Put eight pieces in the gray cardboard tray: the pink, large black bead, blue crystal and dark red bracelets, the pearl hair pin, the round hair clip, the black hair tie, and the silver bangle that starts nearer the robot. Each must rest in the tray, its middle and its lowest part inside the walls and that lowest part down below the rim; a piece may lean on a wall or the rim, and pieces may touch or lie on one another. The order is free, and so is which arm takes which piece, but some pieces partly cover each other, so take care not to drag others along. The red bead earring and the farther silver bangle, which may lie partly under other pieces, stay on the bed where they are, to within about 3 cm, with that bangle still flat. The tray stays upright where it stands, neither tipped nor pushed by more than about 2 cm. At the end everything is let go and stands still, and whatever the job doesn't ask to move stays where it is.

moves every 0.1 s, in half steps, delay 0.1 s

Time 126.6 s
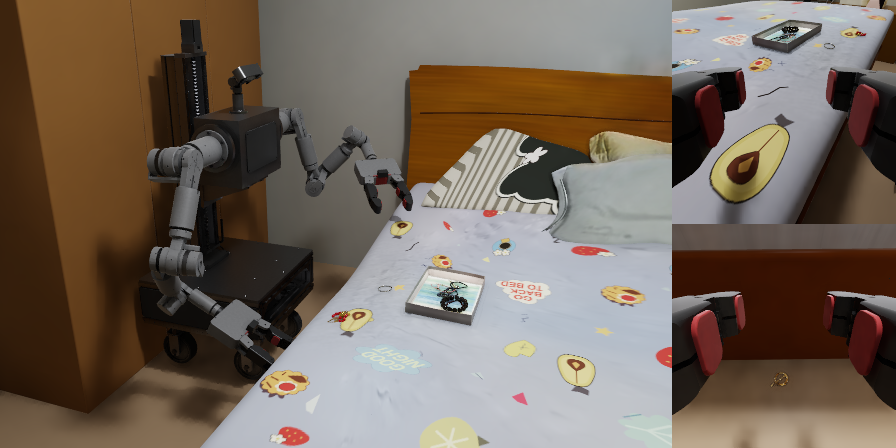C520 R460778672583546468464501407106e367680657 L555683797523538410403505477106e477685896 E500558

R500516500e498526494 L492498496e531510371
R500518500e499526496 L490500495e530500374
R500516500e500520500 L487500494e526488380
R500516500e500520500 L486498492e525484395
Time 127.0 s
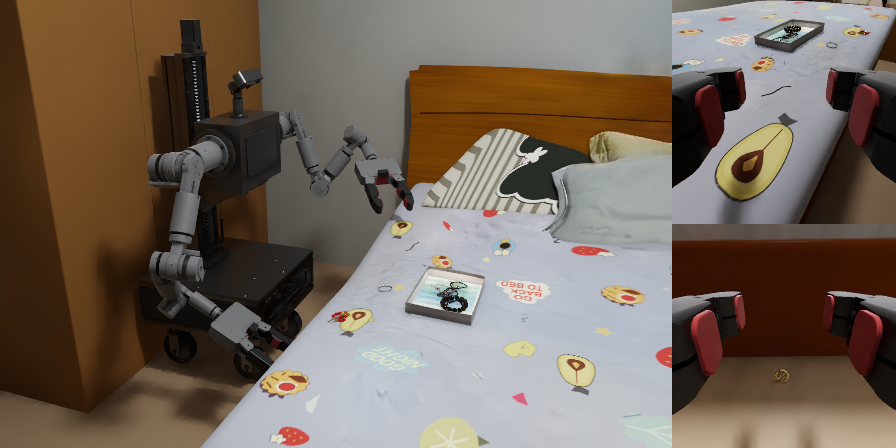C520 R460781672583546468464501407106e367684657 L556683798524538411403506476106e481687880 E500558

R500518500e500520500 L485498493e523484413
R500516500e500520500 L485494493e523484423
R500516500e500520500 L489496493e521486435
R500514500e500520500 L492494495e520486444
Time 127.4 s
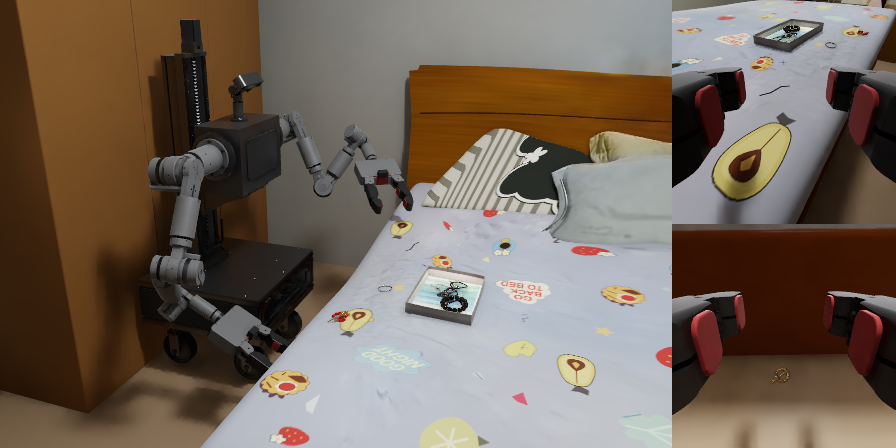C520 R460784672583546468464501407106e367687657 L555683797523538410403505477106e485686869 E500558

R500518500e498520501 L492498496e518488451
R500516500e498520501 L495496498e518488457
R500516500e500520500 L495496498e517490464
R499514503e500520500 L497494499e518490468
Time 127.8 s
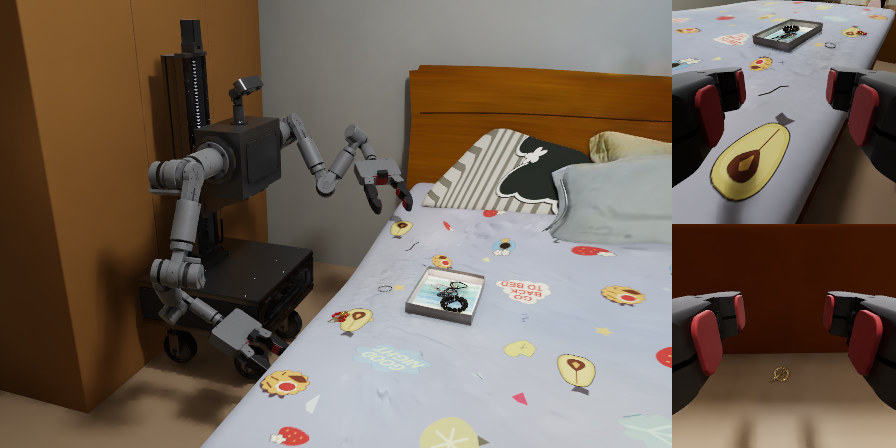C520 R460787672583546468464501407106e367690657 L554683797523538410403505477106e487685863 E500558

R500518500e501520502 L497496499e515492471
R500516500e500520500 L497494499e516492473
R500516500e500520500 L497496499e514494475
R498516501e499520498 L498494501e517494477
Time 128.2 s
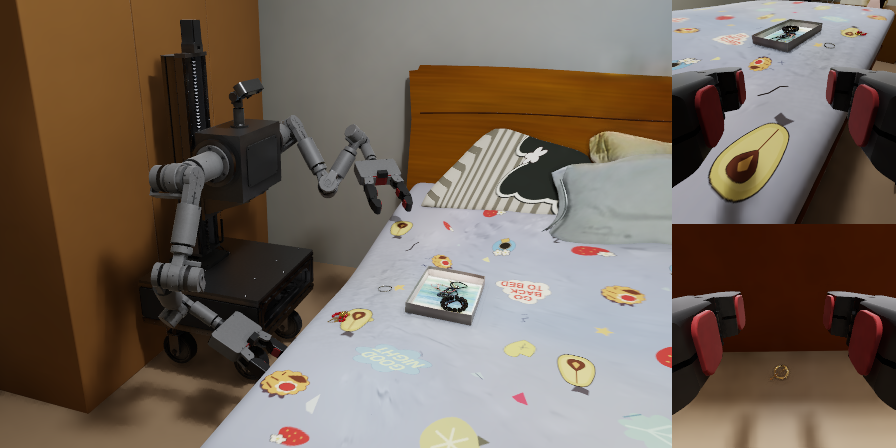C520 R460790672583546468464501407106e367692657 L554683797523538410403505477106e490684860 E500558

R500518500e500522500 L500496500e513496478
R500516500e500520500 L499496498e514496480
R500516500e498520501 L499496498e512496481
R500514500e498520501 L498494501e515494482
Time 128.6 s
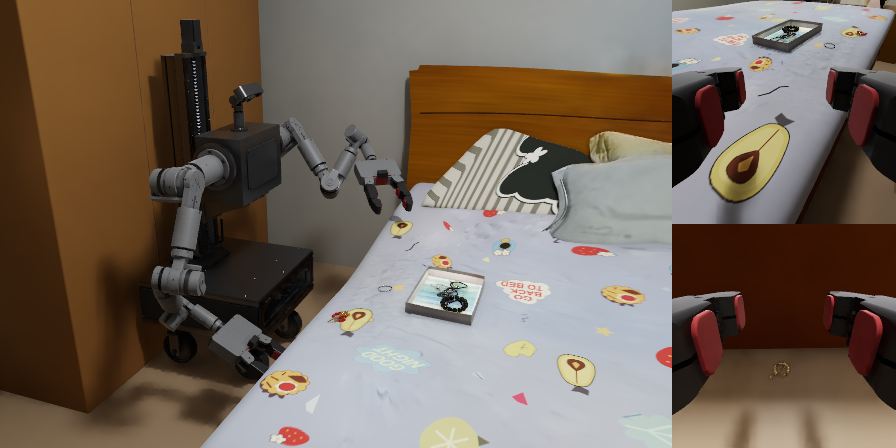C520 R460793672583546468464501407106e367696657 L554684797523538410403505477106e492684857 E500558

R501516502e501520502 L500494500e513496484
R500516500e500520500 L500494500e513496484
R499518498e500520500 L500496500e512498487
R500516500e500520500 L498494501e512498487
